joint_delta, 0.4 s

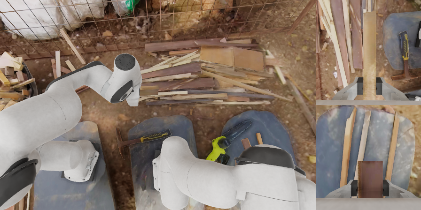R joints -85 20 -8 -142 26 162 84, -38 -716 114, 9 -4 -100, -41 91 -8, 40. L joints 3 -10 -43 -147 -11 139 95, 344 -26 257, 0 1 -100, -99 -16 0, 20. Camera 80 -170 1098, 22 3 -97, 12 -99 0

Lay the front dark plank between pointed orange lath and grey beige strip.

R421563510563534489429460 L500500500500500500500480
